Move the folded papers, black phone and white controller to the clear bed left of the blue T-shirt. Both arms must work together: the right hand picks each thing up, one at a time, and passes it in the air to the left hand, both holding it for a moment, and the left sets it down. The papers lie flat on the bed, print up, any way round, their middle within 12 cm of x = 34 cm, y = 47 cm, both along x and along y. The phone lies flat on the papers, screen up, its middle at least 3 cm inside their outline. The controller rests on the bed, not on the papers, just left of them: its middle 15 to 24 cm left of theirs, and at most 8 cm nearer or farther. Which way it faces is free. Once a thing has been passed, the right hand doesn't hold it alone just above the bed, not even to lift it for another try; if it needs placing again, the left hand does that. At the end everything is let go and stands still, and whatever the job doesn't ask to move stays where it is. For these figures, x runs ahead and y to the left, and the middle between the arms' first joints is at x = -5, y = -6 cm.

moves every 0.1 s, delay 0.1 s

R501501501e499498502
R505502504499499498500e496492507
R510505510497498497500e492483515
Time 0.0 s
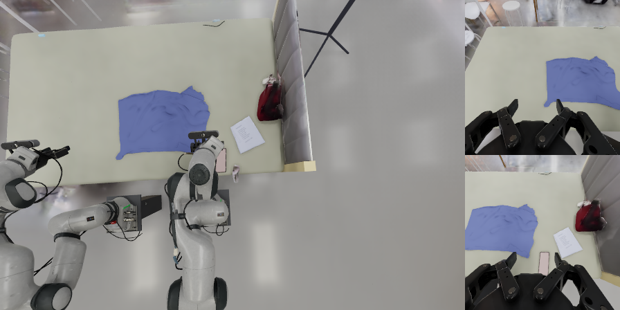C584 R471733294496589546600502506089e469683143 L291728285496586550600500507089e324682136

R518509517496497494500e487471526
R527513525494496492500e481460540
R537518532492495490500e477451554
R544524538490494489500e476444569
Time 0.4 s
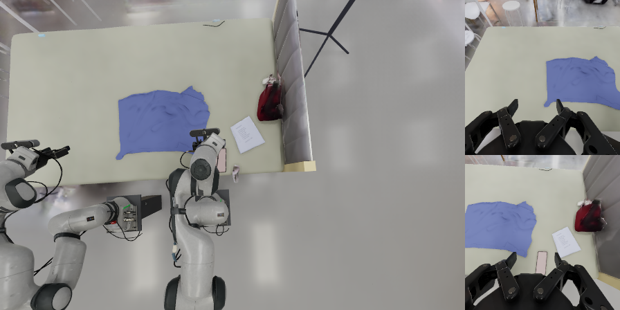C584 R474736296498590543600498508089e467678148 L291728285496586550600500507089e324682136

R549531542488492489500e478442583
R552540545486491490500e483444596
R555549546485489491500e489449607
R557558546485488493500e497458614
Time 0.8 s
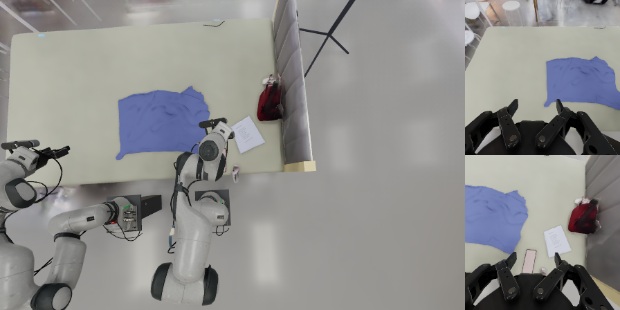C584 R485744303504594535598490515089e462666163 L291728285496586550600500507089e324682136

R558566544485487495500e506468619
R558574540485487496500e515480619
R557580534485487498500e524491617
R554583529486487500500e531502611
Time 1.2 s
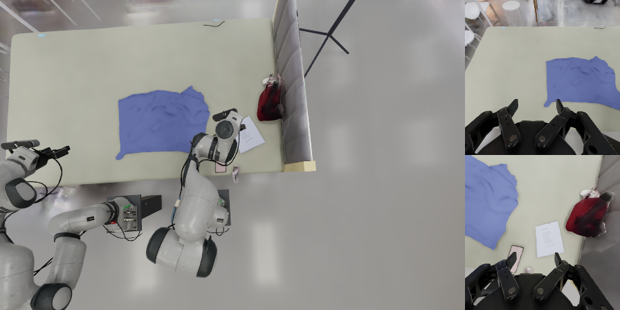C584 R502765313508598519595487529089e463655196 L291728285496586550600500507089e324682136

R550584523488487502500e536512602
R545583518490487503500e539520592
R540578514492488504500e539525579
R534571510494490504500e538527566
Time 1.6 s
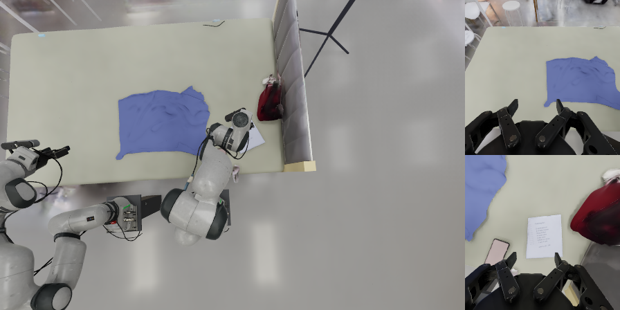C584 R516791316505600505591493542089e472657223 L291728285496586550600500507089e324682136

R527560508496491504500e534526552
R520546508497493504500e528523539
R514529509499495503500e519516525
R509513510501497502500e511510514
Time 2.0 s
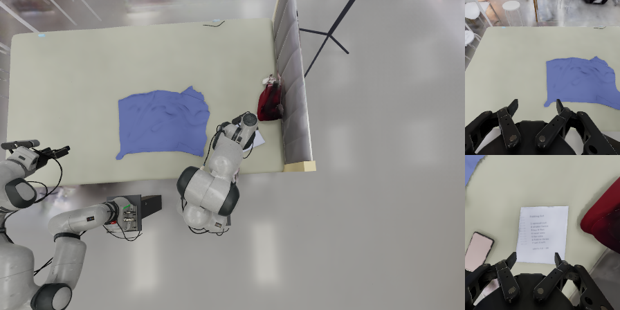C584 R523810315501600498587500549089e481664239 L291728285496586550600500507089e324682136

R505502511502498501500
R503497509503498501500
R503495508503499501500
R502496507
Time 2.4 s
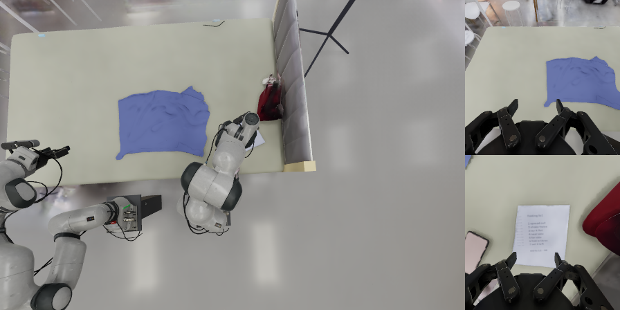C584 R524813316500600497586501550089e483666242 L291728285496586550600500507089e324682136

R502496506
R502497505
R502498503
R501499501
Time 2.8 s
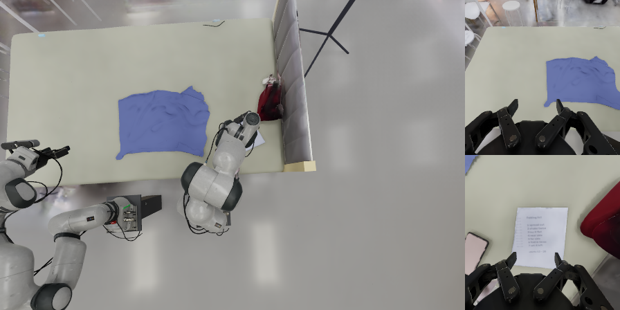C584 R525812317500600499586501551089e483666242 L291728285496586550600500507089e324682136

hold
hold
hold
hold
R496501506500500500475
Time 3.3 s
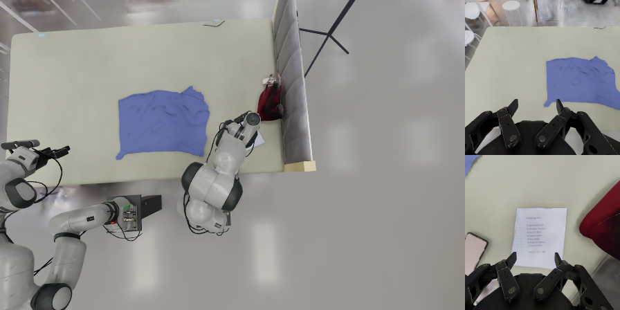C584 R525812317500600500586501551089e483666242 L291728285496586550600500507089e324682136

R492503514500500500475
R485505526500500500477
R480509536499500500488
R480511536
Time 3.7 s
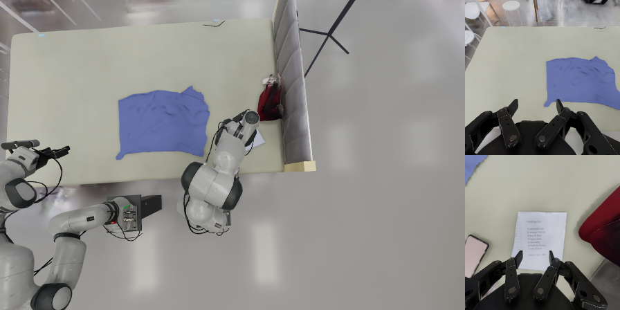C584 R522812321500600501585500552065e483666243 L291728285496586550600500507089e324682136

R479513539
R479514539498502500500
R482512535497502499500
R481512536497502499500
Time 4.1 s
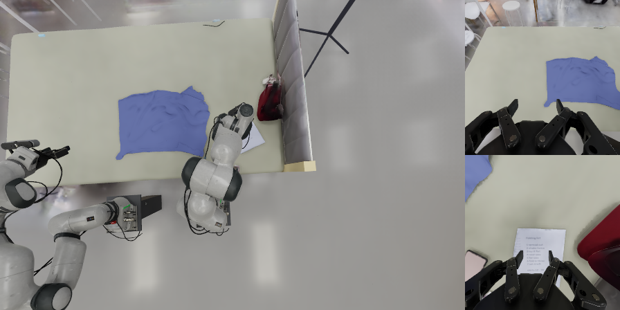C584 R516814332499600502585499553063e483670249 L291728285496586550600500507089e324682136

R480512538496502499500
R482511534496502499500
R484516532496502499500
R486521529496501499500
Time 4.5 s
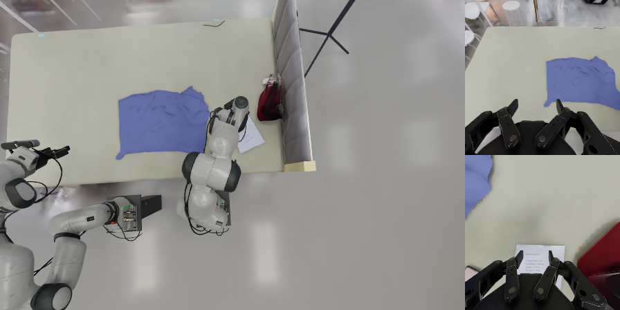C584 R509816343499600503585500553064e482674255 L291728285496586550600500507089e324682136

R492519520496501498500
R496524511496501498500
R500525504496502498500
R502524501496502498500
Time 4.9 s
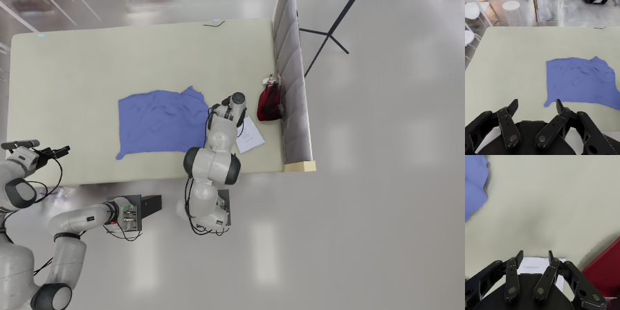C584 R506820349498600503585500553064e482679260 L291728285496586550600500507089e324682136

R503522501497502497500
R504520502498501497500
R504517502498501497500
R504515502498501497500
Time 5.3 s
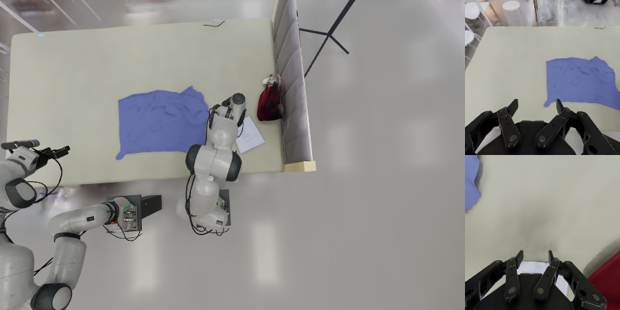C584 R506826349497600501585502552064e483682263 L291728285496586550600500507089e324682136

R504514502499501497500
R504511502499501496500
R504511502499501496500
R504511501499501497500
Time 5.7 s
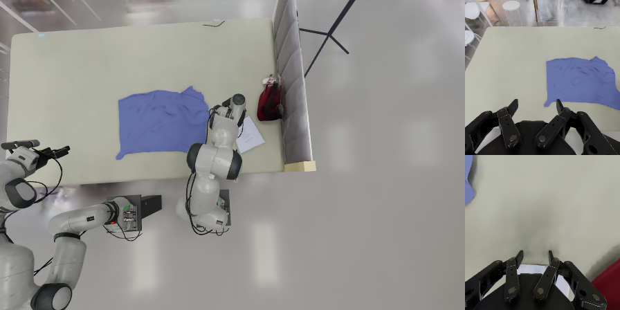C584 R506829349497600500585502552064e484684265 L291728285496586550600500507089e324682136

R504510502499501497500
R504510501499501497500
R504508501499501497500
R504508501498501497500
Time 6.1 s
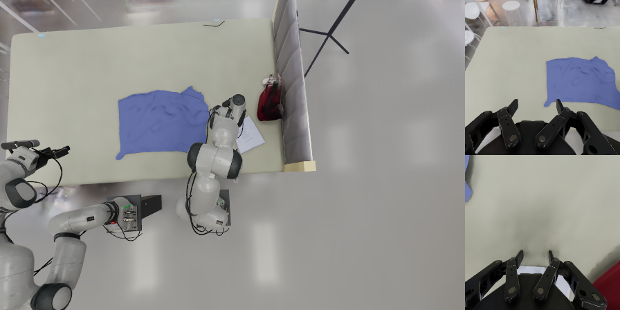C584 R506830350497600501585502552064e484685265 L291728285496586550600500507089e324682136

R504508500498501497500
R504508500498501497500
R503508500498501497500
R503508499498501497500
R502508499
R501508498
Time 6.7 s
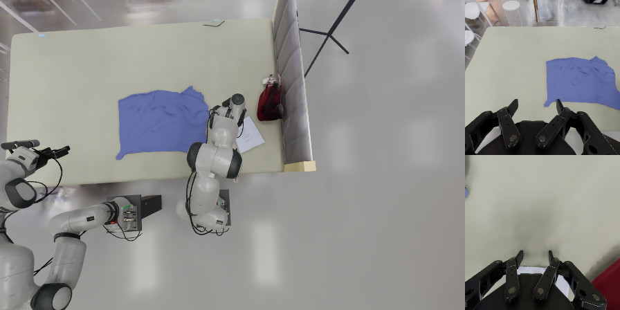C584 R506830350499600500586500552064e483685266 L291728285496586550600500507089e324682136

R501507498
R501507498
R501507498
R501507498
R501507498
R501507498
R501507498
R501501498
R501495498
R501495498
R501495498
R500495498
R500495497
R500495498
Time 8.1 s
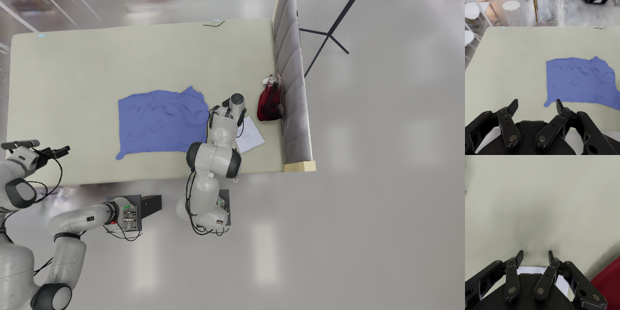C584 R507830350500600500586500551064e483685266 L291728285496586550600500507089e324682136

R499495498
R499495499
R499496499
R499496499
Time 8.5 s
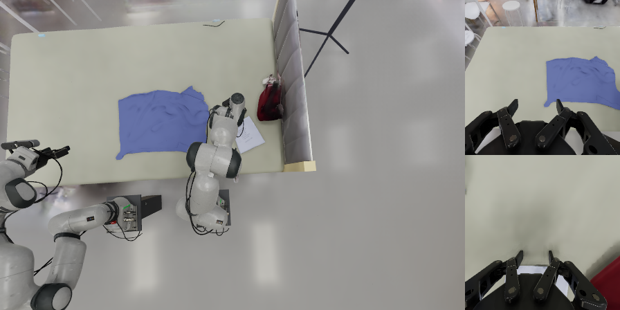C584 R507830350500600499586500551064e483685266 L291728285496586550600500507089e324682136

R499496499
R499497499
R499497499
R499498498
R499498498
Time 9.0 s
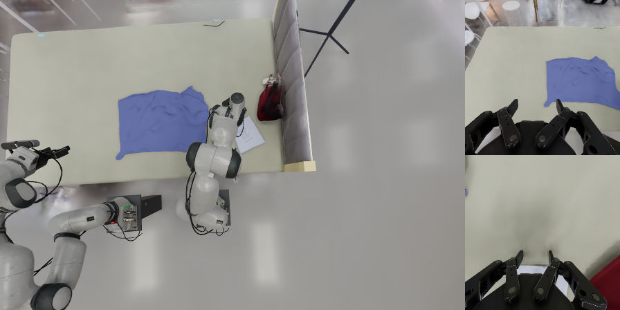C584 R507830350500600499586500551064e483685266 L291728285496586550600500507089e324682136

R499499498
R499500498
R499501498
R499501498
R499500498
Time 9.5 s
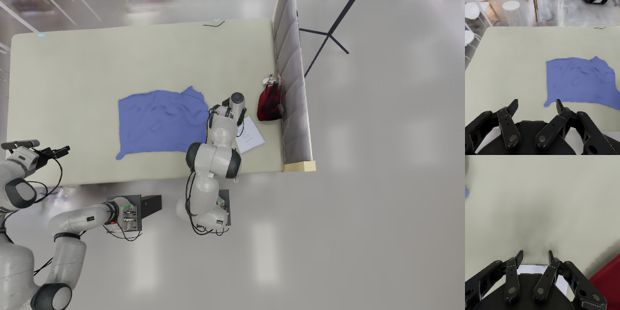C584 R507829350500600499586501551064e483685266 L291728285496586550600500507089e324682136

hold
hold
R501500498
R502500497
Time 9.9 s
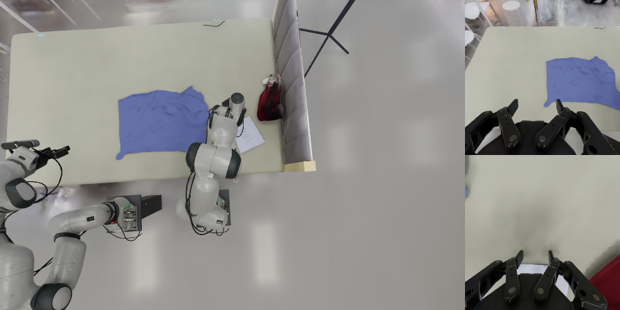C584 R506829349500600499586501551064e482684265 L291728285496586550600500507089e324682136

R506500492
R510500487
R516500480
R520500475502501500500
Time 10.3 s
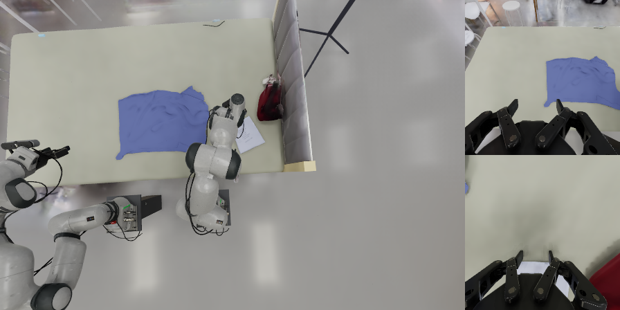C584 R507829347500600497586501551064e483683264 L291728285496586550600500507089e324682136

R525500470
R527500467503501500500
R527499465502501500500
R526499465502501501500
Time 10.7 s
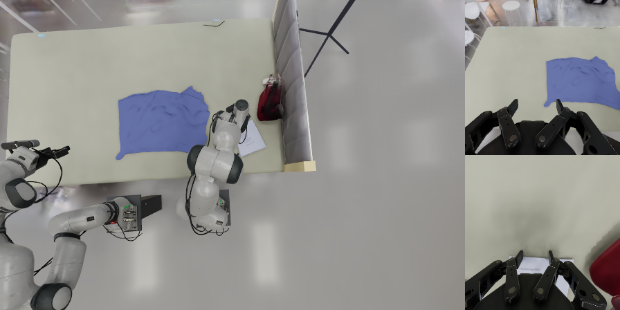C584 R513830339500600497588501548064e484681262 L291728285496586550600500507089e324682136

R525498466503501501500
R524498466503501501500
R524498466503502500500
R523498466503502500500
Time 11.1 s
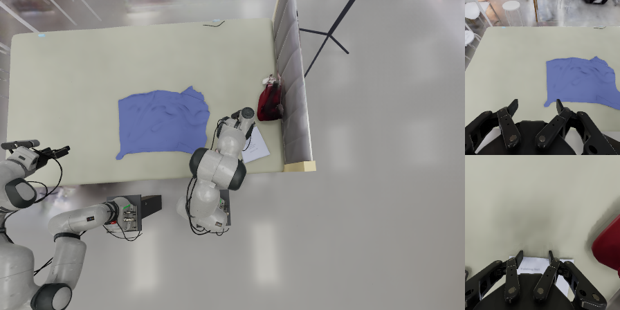C584 R521830326500600496589501545064e487678257 L291728285496586550600500507089e324682136

R523498466503502501500
R523498466503501501500
R523498466504502501500
R523498466504502500500
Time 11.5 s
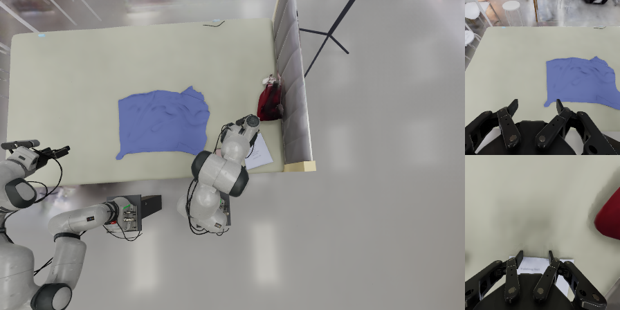C584 R528830315500600496591502542064e490675252 L291728285496586550600500507089e324682136

R522498466504502500500
R522498467503502500500
R520498470503501500500
R519497474503501500500
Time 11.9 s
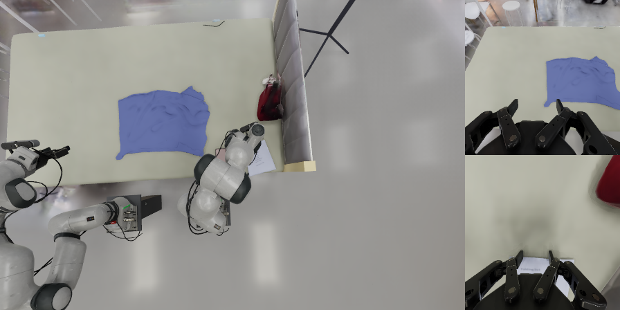C584 R534830304500600496592501539064e492673248 L291728285496586550600500507089e324682136

R516497480504501500500
R514497485504500500500
R510488492503500500500
R508479496503500500500
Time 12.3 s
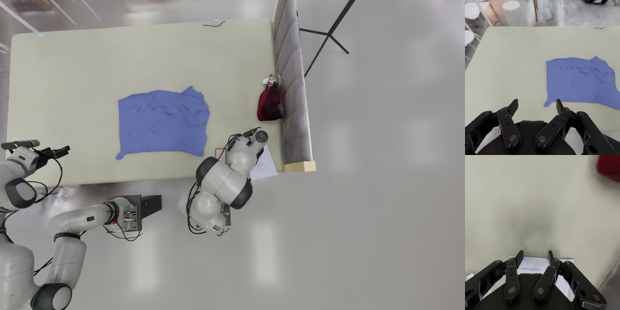C584 R537829296500600497593502536064e493671244 L291728285496586550600500507089e324682136

R505468496503505501500
R503459491502510503500
R501464482501521505500
R500472475500529507500
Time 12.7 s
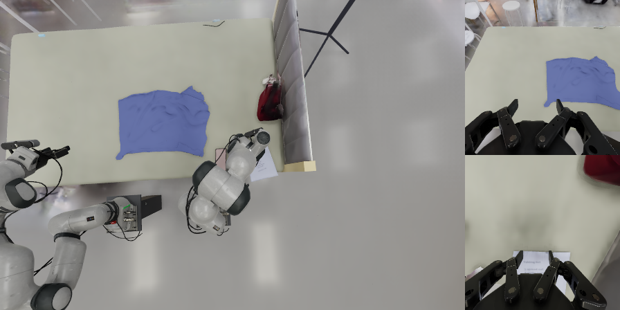C584 R538822294499600498595502530064e490667240 L291728285496586550600500507089e324682136

R498482470501535508500
R498489468501538509500
R498493468502540509500
R499493469502540509500
